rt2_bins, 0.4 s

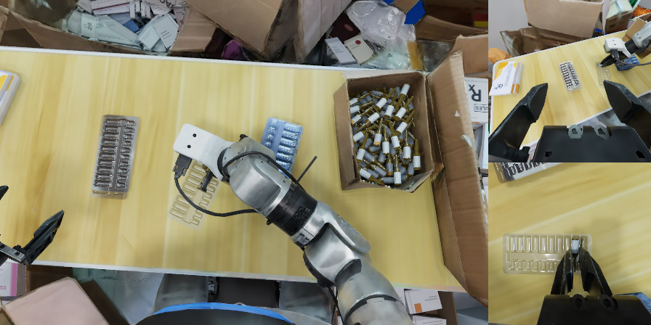R 272 69 22, 17 45 -88, 93 -37 -1, 9. L 166 281 207, 75 -32 -58, -37 -93 4, 81. Camera 113 -3 753, 22 1 -98, 4 -100 0

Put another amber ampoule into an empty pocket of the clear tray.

0 128 128 128 127 128 128 182 128 128 128 128 128 128 0
